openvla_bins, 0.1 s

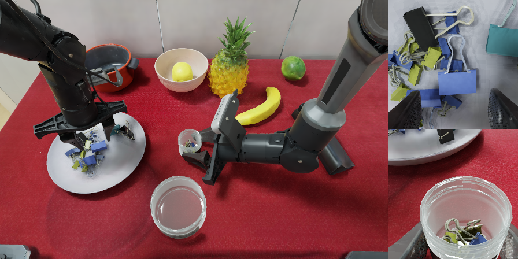R -4 39 507, -84 1 55, 35 -75 56, 51. L -220 22 485, -9 61 79, 88 -33 35, 49. Camera 458, -1 -59 -81

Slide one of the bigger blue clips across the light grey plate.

128 128 128 128 128 128 120 128 129 129 128 128 128 126
